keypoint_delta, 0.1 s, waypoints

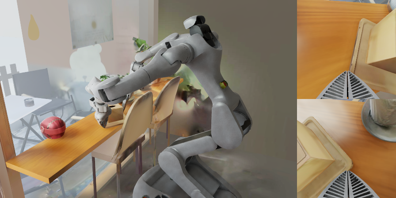R -192 706 1683, -32 93 -17, 15 22 96, 0. L -285 706 1434, -7 88 47, 64 -32 70, 0. Base. Camera 728, 0 34 94, 100 0 0

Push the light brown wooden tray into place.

R499500499499500498499500498 L502500498499500500499500500 B500500499
